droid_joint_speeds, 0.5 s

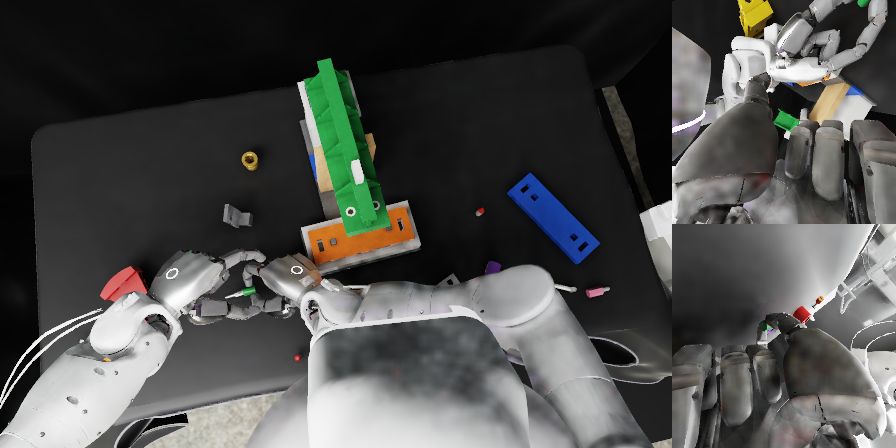R joints 59 -3 -23 68 -82 -37 -24, 331 199 23, -4 65 -76, -100 -8 -1, 8, tips -37 -89 190, -39 -108 194, -22 -78 94, -2 -80 88, 17 -86 79. L joints 34 -78 22 108 -90 -17 18, 323 174 165, -6 -65 -75, 98 -19 9, 72, tips -61 56 192, -62 143 193, -27 82 91, -7 83 86, 12 89 76. Camera 188 52 1101, 23 -3 -97, -13 -99 0

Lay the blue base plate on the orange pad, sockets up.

[-0.04, 0.02, 0.01, -0.08, 0.01, 0.00, 0.05, 0.96, 0.000, 0.000, 0.000, 0.000, 0.000, 0.000, 0.000, 0.000, 0.000, 0.000, 0.000, 0.000, 0.000, 0.000, 0.000, 0.00, 0.00, 0.00, 0.00, 0.00, 0.00, 0.00, 0.22, 0.000, 0.000, 0.000, 0.000, 0.000, 0.000, 0.000, 0.000, 0.000, 0.000, 0.000, 0.000, 0.000, 0.000, 0.000]
